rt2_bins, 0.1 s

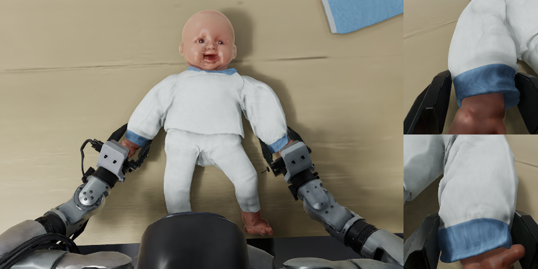R 247 -150 40, 83 42 -37, 46 -89 2, 53. L 248 148 40, 80 -49 -34, -53 -85 -2, 54. Camera 149 2 861, 12 1 -99, 0 -100 -1

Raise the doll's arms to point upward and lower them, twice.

0 129 128 134 120 140 128 210 129 128 134 136 140 128 208
